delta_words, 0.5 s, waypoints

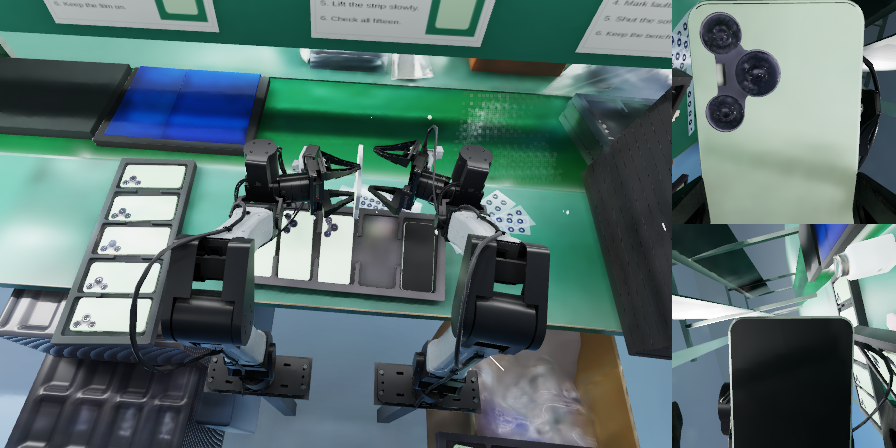R 93 615 490, -91 6 41, -4 97 -22, 98. L 40 613 458, 98 6 18, 2 -97 23, 70. Camera 832, 1 86 51, 100 -1 0

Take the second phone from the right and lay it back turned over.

R left 29 down 2 near 12 ccw 6 tipleft 1 open 1 L away 1 tipaway 0 close 11
